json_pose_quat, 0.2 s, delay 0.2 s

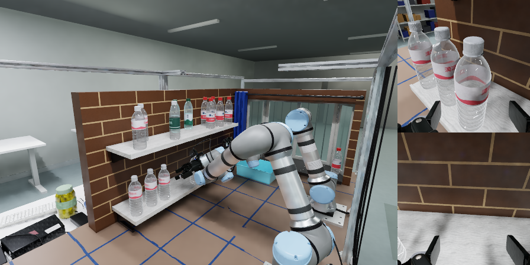R 704 -185 260, 89 9 -44, 10 -99 -1, 87. L 686 236 259, 67 62 -42, 68 -74 0, 88. Camera -125 1032 774, 61 -76 -22, -78 -62 0
{"right": {"position": [0.704, -0.185, 0.260], "rotation": [0.030, -0.848, -0.041, -0.528], "gripper": 0.087}, "left": {"position": [0.686, 0.236, 0.259], "rotation": [0.198, -0.785, -0.306, -0.502], "gripper": 0.088}}

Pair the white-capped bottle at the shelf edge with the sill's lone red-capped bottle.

{"right": {"position": [0.673, -0.032, 0.263], "rotation": [0.106, -0.827, -0.162, -0.527]}}
